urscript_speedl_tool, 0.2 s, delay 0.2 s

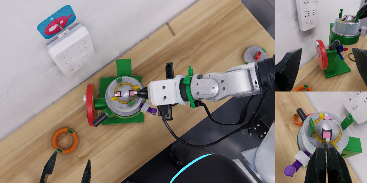R 11 799 166, -84 54 2, -12 -22 97, 0. L -145 806 14, 26 5 96, 97 -1 -26, 69. Camera 1050, 0 98 21, 100 0 0

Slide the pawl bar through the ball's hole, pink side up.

speedl(in_tool([-0.003, 0.005, 0.006, 0.00, 0.00, 0.00]), a=5) # right
rq_move(255) # right
speedl(in_tool([0.000, 0.000, 0.000, 0.00, 0.00, 0.00]), a=5) # left
rq_move(31) # left
